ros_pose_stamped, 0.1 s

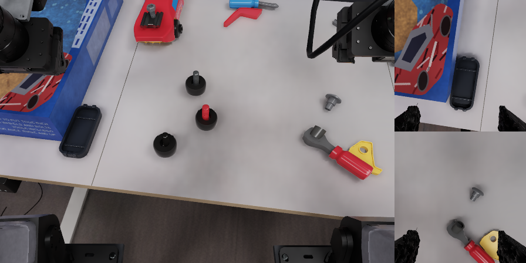R 268 -236 221, 51 -2 -86, -3 -100 0, 66. L 261 243 199, 42 3 -91, 0 -100 -3, 65. Camera -84 -3 555, 53 1 -85, 1 -100 -1
right_pose: {position: {x: 0.2678, y: -0.2357, z: 0.2213}, orientation: {x: 0.964, y: -0.014, z: 0.264, w: 0.006}}
right_gripper: {position: 0.0657}
left_pose: {position: {x: 0.2606, y: 0.2434, z: 0.1987}, orientation: {x: -0.976, y: 0.004, z: -0.215, w: 0.017}}
left_gripper: {position: 0.0648}

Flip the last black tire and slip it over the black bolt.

right_pose: {position: {x: 0.2675, y: -0.2357, z: 0.2212}, orientation: {x: 0.964, y: -0.014, z: 0.264, w: 0.006}}
right_gripper: {position: 0.0660}
left_pose: {position: {x: 0.2680, y: 0.2416, z: 0.2191}, orientation: {x: -0.966, y: -0.017, z: -0.258, w: 0.007}}
left_gripper: {position: 0.0657}
